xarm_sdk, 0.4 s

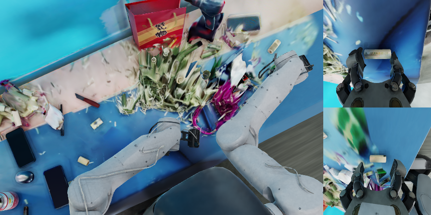R 335 -562 41, -1 -18 -98, -100 1 0, 80. L 329 -56 18, 0 0 -100, -86 51 -1, 72. Camera 210 28 1276, 20 -10 -97, -46 -89 0
right.set_servo_cartesian([334.9, -562.4, 40.9, 179.7, -10.2, -90.6])
right.set_gripper_position(561)
left.set_servo_cartesian([329.5, -55.6, 18.1, -179.7, 0.0, -120.5])
left.set_gripper_position(508)

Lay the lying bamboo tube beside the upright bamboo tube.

right.set_servo_cartesian([335.0, -562.2, 40.8, 179.7, -10.2, -90.5])
right.set_gripper_position(557)
left.set_servo_cartesian([328.2, -55.6, 56.3, -179.7, 0.0, -120.5])
left.set_gripper_position(408)
